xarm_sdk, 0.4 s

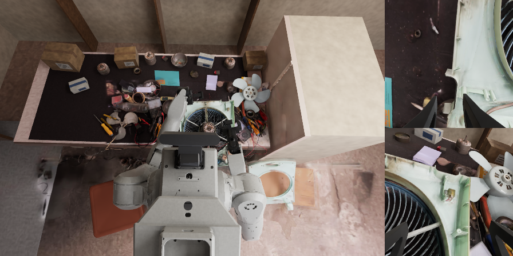R 445 -247 136, 94 2 -35, 12 -95 28, 89. L 588 22 135, 26 -11 -96, -96 -14 -24, 27. Camera -5 -7 1304, 32 0 -95, 2 -100 1
right.set_servo_cartesian([444.6, -246.6, 135.9, 141.6, -63.7, 42.8])
right.set_gripper_position(844)
left.set_servo_cartesian([588.4, 21.9, 135.4, -165.8, -8.0, -83.8])
left.set_gripper_position(260)

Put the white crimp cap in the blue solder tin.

right.set_servo_cartesian([445.6, -247.6, 137.9, 141.6, -63.7, 42.8])
right.set_gripper_position(843)
left.set_servo_cartesian([638.6, -18.7, 121.7, -171.5, -9.7, -84.6])
left.set_gripper_position(275)
